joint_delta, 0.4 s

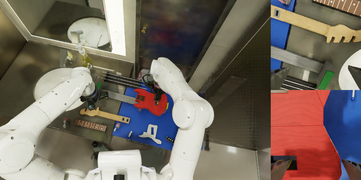R joints -140 79 107 -73 78 30 62, 488 -208 96, -5 -8 -100, 95 -30 -2, 65. L joints -70 -68 65 -103 -21 -46 -46, 425 153 202, 17 -2 -99, -7 100 -3, 85. Camera 40 -39 1083, 44 -2 -90, -2 -100 1

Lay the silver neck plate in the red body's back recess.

R579464483420451429514499 L500500500500500500500501
